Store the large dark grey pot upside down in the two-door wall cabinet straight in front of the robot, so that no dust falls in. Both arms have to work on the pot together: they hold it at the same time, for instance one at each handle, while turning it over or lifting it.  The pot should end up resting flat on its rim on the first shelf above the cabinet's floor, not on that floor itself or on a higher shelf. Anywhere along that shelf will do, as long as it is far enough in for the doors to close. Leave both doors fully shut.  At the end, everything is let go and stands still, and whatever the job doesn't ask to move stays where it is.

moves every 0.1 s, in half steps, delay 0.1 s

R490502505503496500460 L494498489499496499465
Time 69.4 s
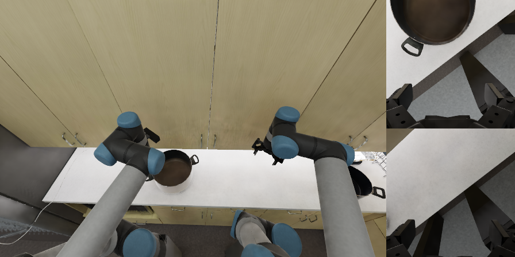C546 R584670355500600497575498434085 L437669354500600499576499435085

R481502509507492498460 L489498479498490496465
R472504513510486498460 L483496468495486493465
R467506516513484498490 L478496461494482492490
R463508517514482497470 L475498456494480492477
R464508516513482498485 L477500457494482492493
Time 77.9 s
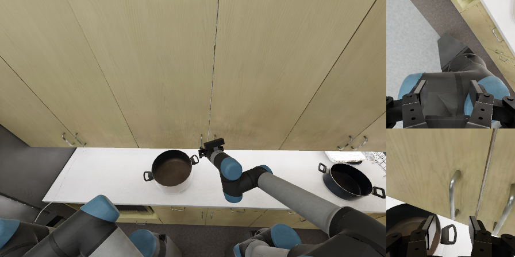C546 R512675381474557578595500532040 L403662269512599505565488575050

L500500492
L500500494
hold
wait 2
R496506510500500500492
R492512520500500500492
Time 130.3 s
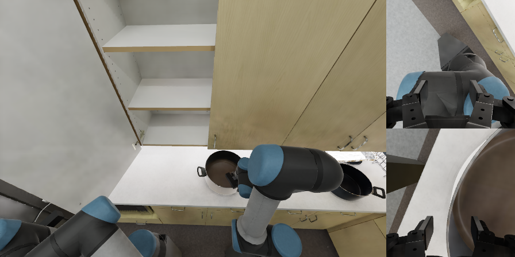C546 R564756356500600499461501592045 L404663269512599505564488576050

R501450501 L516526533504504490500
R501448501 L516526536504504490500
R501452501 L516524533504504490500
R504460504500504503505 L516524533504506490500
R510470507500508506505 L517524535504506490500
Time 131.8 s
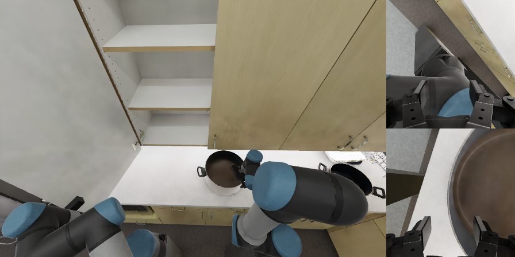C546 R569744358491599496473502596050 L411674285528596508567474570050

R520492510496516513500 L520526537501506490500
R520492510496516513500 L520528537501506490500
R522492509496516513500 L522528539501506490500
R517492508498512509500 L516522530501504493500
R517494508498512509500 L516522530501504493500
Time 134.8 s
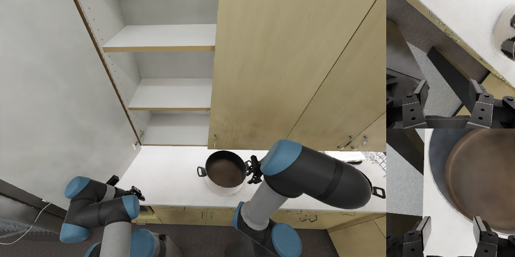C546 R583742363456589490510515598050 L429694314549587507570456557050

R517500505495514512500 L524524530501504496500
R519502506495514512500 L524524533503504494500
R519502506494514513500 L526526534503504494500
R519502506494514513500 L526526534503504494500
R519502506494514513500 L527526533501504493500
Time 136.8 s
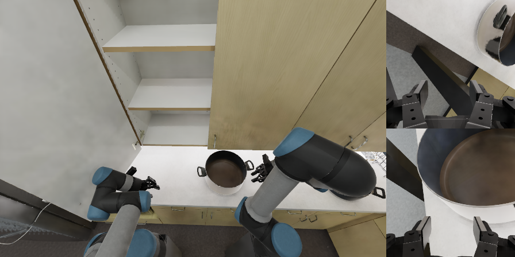C546 R591743365435576494528532591050 L443707332559581506568447550050

R519504506494514513500 L528526531501502493500
R519504506494516513500 L528526531503502494500
R519504506494516513500 L528526531504504493500
R519504506492516515500 L528526531504504493500
R519504506492516515500 L528526531504504493500
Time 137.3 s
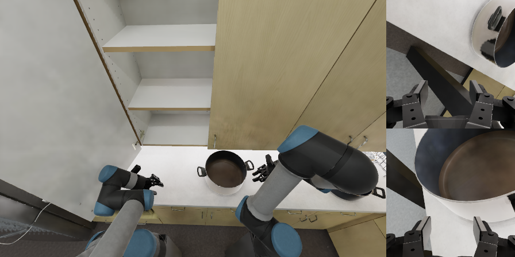C546 R594744366430571496532537587050 L447710337562579506567444548050

R520504508492516515500 L528526531502502491500
R520504508492516515500 L530526530501502493500
R517504508494514513500 L524522524501502493500
R517504508492514512500 L524522524503502494500
R517504508492514512500 L525522526503502494500
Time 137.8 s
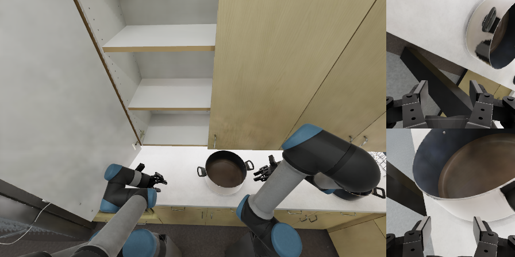C546 R596745367425566498535543583050 L451714342565576506565440547050

R517504508491516513500 L527524527503502494500
R520504508491516513500 L528524528504502493500
R520506508491516516500 L530526530504502493500
R520506508492516515500 L528524528504502493500
R520506510491516516500 L528526528504502493500
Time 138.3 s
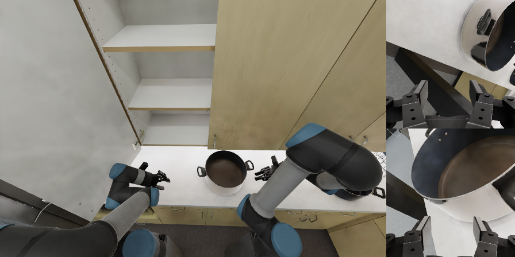C546 R598745368420560501538549578050 L455717347567574507564437545050

R520506510489516515500 L530526527504502493500
R520504510488516516500 L530526527505502494500
R522504512488516516500 L530526527505500494500
R522504512488518516500 L531526528505500494500
R517504511491516513500 L525522523505500494500
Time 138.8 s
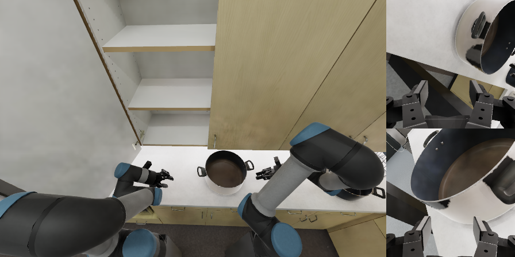C546 R601746369416554503539557572050 L459721351570571509562434542050

R519504512488516513500 L525522523504500493500
R519506512488516513500 L527522524507502493500
R520506513487516515500 L528524526507502493500
R520506513485516516500 L528526528507502493500
R522506515487516518500 L530524530507502493500
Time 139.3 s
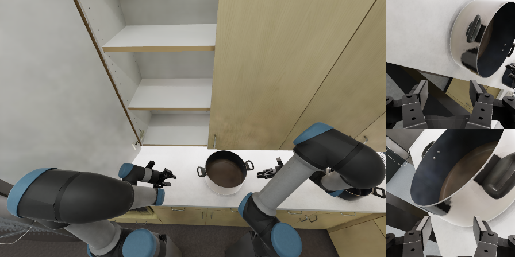C546 R603747371413548507540564565050 L463724355572569511560431540050

R522506515485516519500 L530524530508500491500
R521506516484516518500 L531524531510500492500
R522506517484516518500 L531526531510500492500
R522506517484516518500 L531526531510500492500
R521506516485516516500 L530524530510500492500
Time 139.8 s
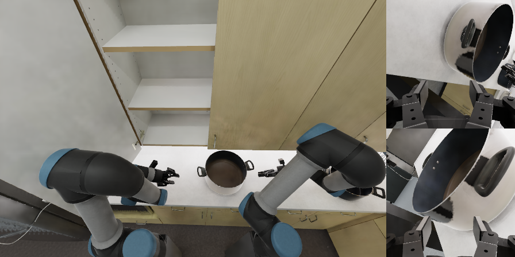C546 R606748373409541510539573557050 L467728359574565513557427537050

R519506518484516518500 L531524528510500492500
R518506519484516518500 L531524528511500491500
R519506520482516519500 L531524528511500491500
R518506522482516519500 L531526528511500491500
R518506519484514518500 L528522526511500491500
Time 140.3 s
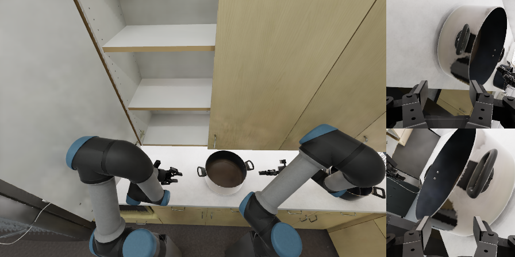C546 R608749376407533513535581547050 L471732363577562517554423533050

R516506520484514518500 L528524526512500492500
R516506520484514518500 L528524526512500492500
R517506523482514519500 L530526527514498491500
R515506525481514521500 L531526528514498491500
R515506522484512518500 L527522524512498492500
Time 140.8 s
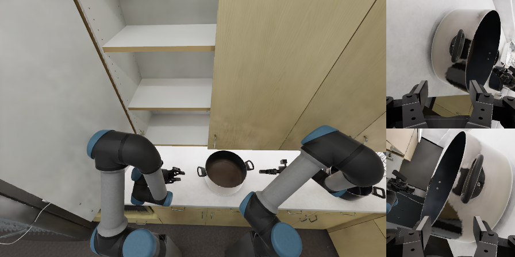C546 R610749379405526517530588537050 L476736367579557521551419529050

R514506523484512518500 L527524524514498491500
R514506523482512519500 L527524524514498491500
R512506525481512521500 L528526526515498489500
R512506525481514521500 L531528526517498491500
R511506521484512518500 L526524521514498491500
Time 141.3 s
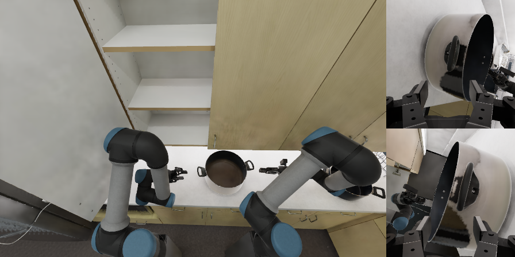C546 R611750382404518520523593527050 L480739371582552525547415523050

R509506522484510518500 L525524520514498491500
R508506521484510515500 L523522519514496491500
R508506521484508515500 L522522520514496491500
R507506520485508513500 L521520519514496491500
R505506518487508515500 L519520518514496491500
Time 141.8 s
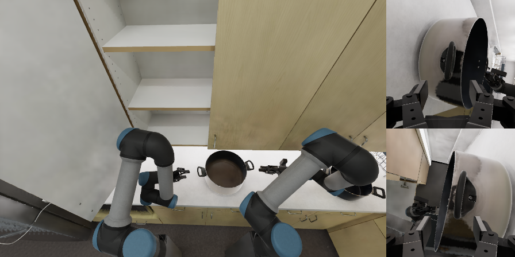C546 R612751386404511524516597518050 L483743374584546530542411517050

R505504518488508513500 L519518515512498492500
R505504515489506512500 L518518513512498492500
R503502511492504509500 L513514509508498494500
R503502511493504507500 L510512509508498494500
R502504510493504507500 L510510509507498495500
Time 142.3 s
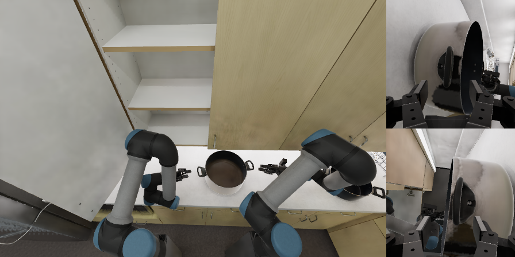C546 R613752388404507526510599512050 L486745376585540534538408512050

R502504510493504507500 L510510509507498495500
R502504510493504507500 L509510508507498495500
R502504510493504507500 L509510508507498495500
R502502510493504507500 L509510508507498495500
R502502510493504507500 L509510505507498495500
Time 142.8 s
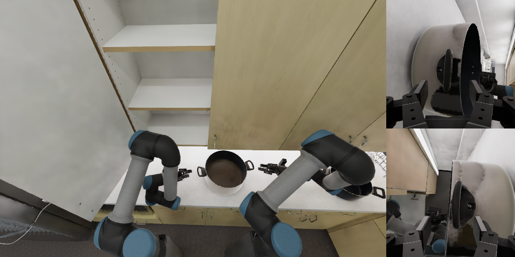C546 R613752389404504528506599508050 L487746377586537536536407509050

R502502510495504506500 L509508505507498495500
R502502507493502505500 L507508504506498497500
R502502507494502503500 L506508505506498497500
R502502507496502504500 L506508505504498496500
R502502507496502504500 L506506505
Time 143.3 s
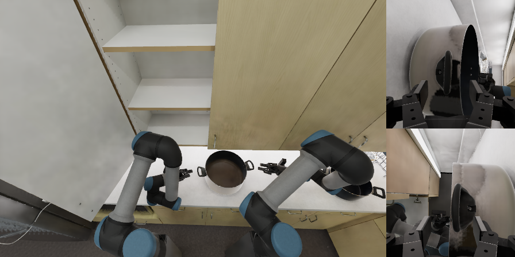C546 R613752390404502529504600505050 L488747378586534538534406507050

R502502507496502504500 L506506505504498496500
R502502507496502504500 L506506505
R502502507496502504500 L504506504506498497500
R502502507496502504500 L504506504
R500502506496504504500 L504506504
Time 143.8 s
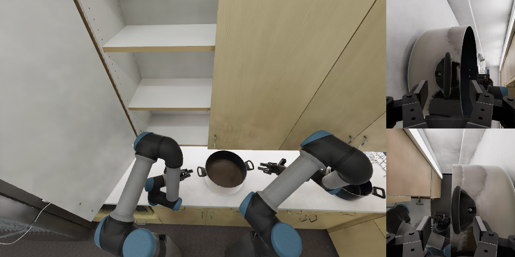C546 R614752391404501529502600503050 L489748379586531539532405505050

R500502506496504504500 L506506505504498498500
R502502504 L504506504
R502502504 L503504503
L501504501
hold
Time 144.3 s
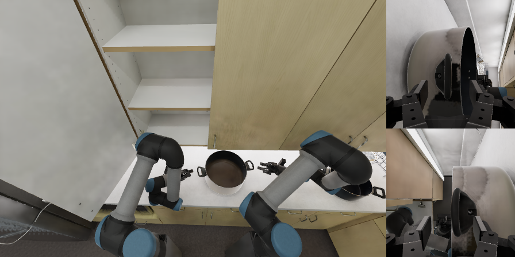C546 R614753392405499530500600501050 L490749379586530541531405504050

hold
hold
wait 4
R490500502 L512502505
R482500505 L522506509
R473500508 L529510513
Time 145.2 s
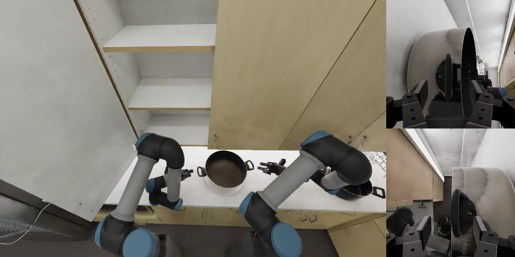C546 R614753392405499531499600501050 L490749380586530541531405503050

R466500510 L533512514
R465500511 L533512514
R468498511 L529510513
R469498510 L527510512
R472498510 L526510510
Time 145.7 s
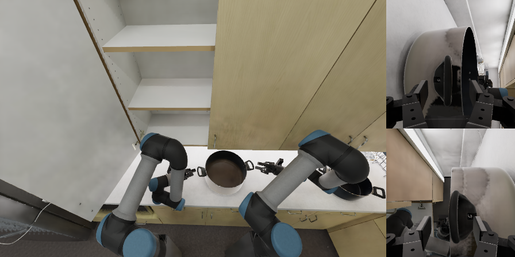C546 R610753393405499531499600500050 L495751382586530541531405503050

R473498508 L523510510
R476496508 L522508509
R476496508 L519508509
R479496508 L519508509
R480496507 L517506508
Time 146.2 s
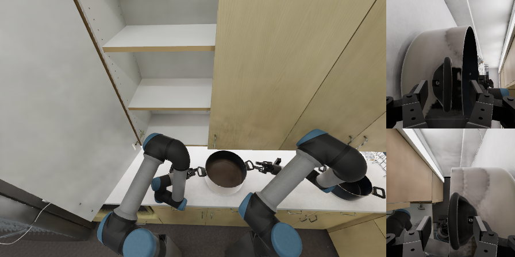C546 R606753394405499531499600500050 L498752383586530541531405503050

R482498505 L516506506
R483498506 L514506505
R485498505 L512506505
R485496505 L510506504
R486496503 L509506505
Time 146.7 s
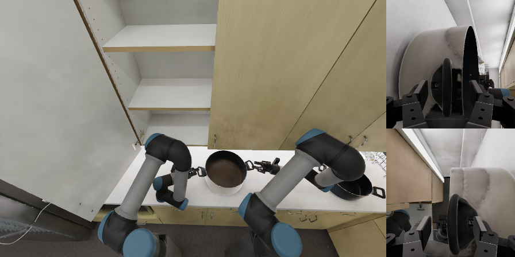C546 R604753395405499531499600500050 L501752384586530541531405503050

R487496505 L509504505
R489496503 L507504504
R489496503 L507504504
R489496503 L509504502
R489498503 L509504502
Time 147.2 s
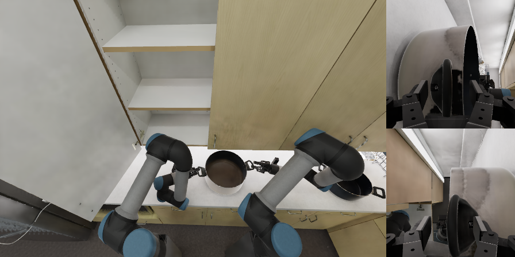C546 R603753396405499531499600500050 L502753385586530541531405503050

R489498503 L509504502
R489498503 L507504504
R489496503 L507504504
R489496503 L507504504
R489496503 L506504503
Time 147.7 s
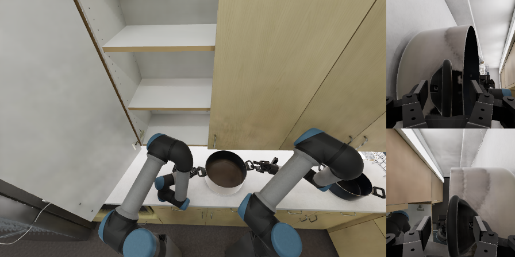C546 R602753396405499531499600500050 L503753385586530541531405503050

R492496503501498499460 L504504501500500500460
R492496503501498499460 L503502500500500500460
R494498503501498499460 L501502501500500500460
R494498503
R496498502500500500466 L500500500500500500462
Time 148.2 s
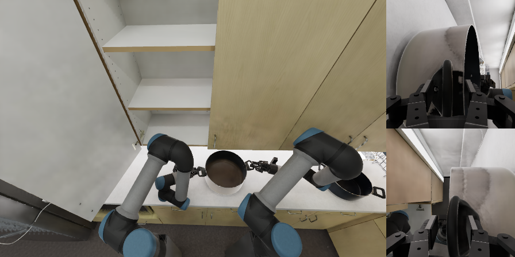C546 R601753396405499531499600500027 L504754385586530541531405503030

R499498501500500500481 L500500500500500500478
R499498501500500500487 L500500500500500500488
R500498500500500500487 L500500500500500500488
R500498500500500500487 L500498500500500500488
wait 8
R500490494 L500488494496512499490
R498478490 L501478490492522500490
R498470487499498501490 L501468484490532502490
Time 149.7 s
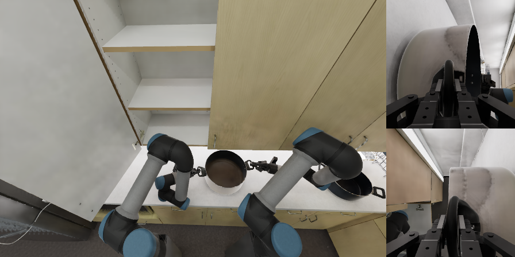C546 R601753396405499531500600501014 L504754385587530540531405504012

R499464480501496501490 L502464480490534502490
R500464473503494500490 L500462476493534502490
R500464467504492501490 L500462473494530500490
R501466463506492500490 L500462470497530500490
R500466462506492500490 L500464470499528499490
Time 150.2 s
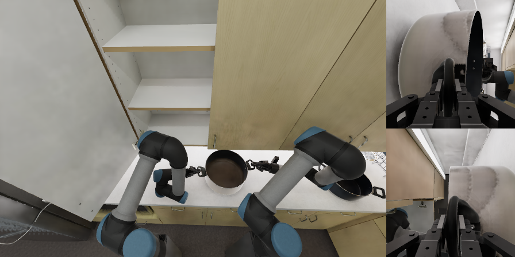C546 R601748394404499529499600502014 L504749382591533524533406503012

R501470463506492500490 L500468473501524499490
R501476466508492500490 L500474476503520500490
R501480469508494500490 L500478479506516500490
R500484470508494500490 L501482482506512500490
R500488473508494500490 L499486483506510500490
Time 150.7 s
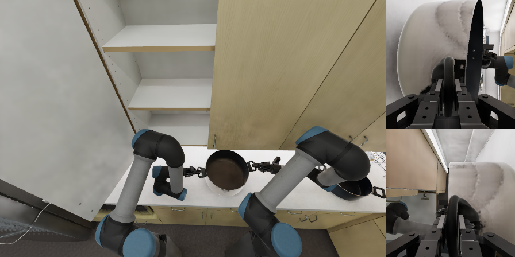C546 R601743389403498525500600505014 L504744378594532513533406499012

R500490476506494500490 L499488486506508500490
R502490477506496500490 L498490487506508500490
R500492479506496500490 L499490489504508501490
R501492482506496500490 L499490489503506500490
R502492483506496500490 L500492492503506500490
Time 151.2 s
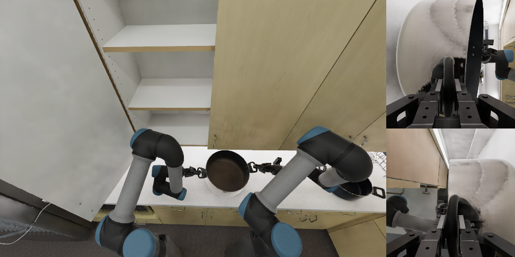C546 R601742385403498523500600509014 L504743376594532510533406495012

R501494484 L500492492503506500490
R502494486 L500494492
R501494487 L498494493
R501494487503498500490 L500494494503504500490
R501496490 L500494494
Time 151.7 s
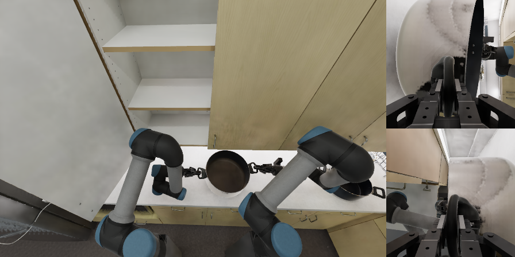C546 R601741383402497521500599511014 L504742375594532507533406493012

R501496490 L500496494
R501496490503498500490 L500496494503504500490
R501496490 L500496494
R501496490503498500490 L500496494
R501496490 L500496494503504500490
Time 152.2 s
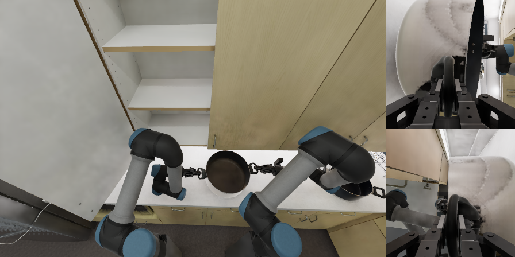C546 R601740382402497521500599512014 L504741374594532506533406491012

R501496490503498500490 L500496494
R501496490 L500494494
R501496490503498500490 L500494494503504500490
R501498490 L498496496
R501498493 L500496497
